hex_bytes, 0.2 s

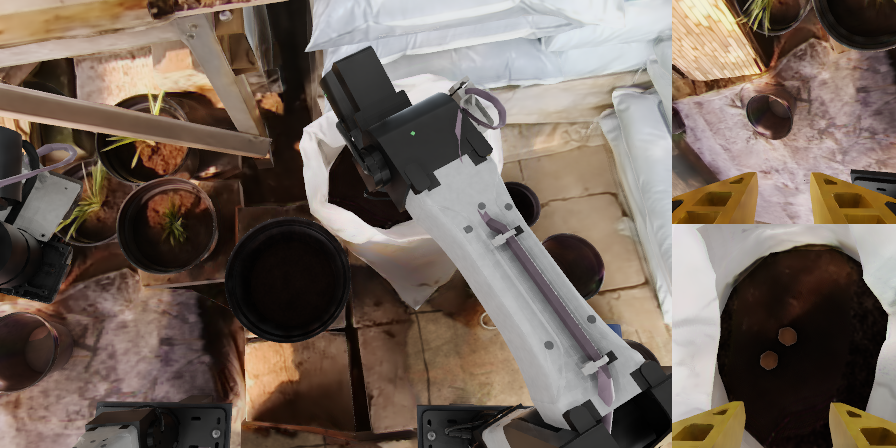R 101 535 216, 29 87 39, 58 16 -80, 42. L -354 491 67, -39 92 7, 88 40 -25, 25. Camera 881, -1 97 22, 100 1 0

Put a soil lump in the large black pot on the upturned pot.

72382CA197DE8577E98AF800800800800800800B90
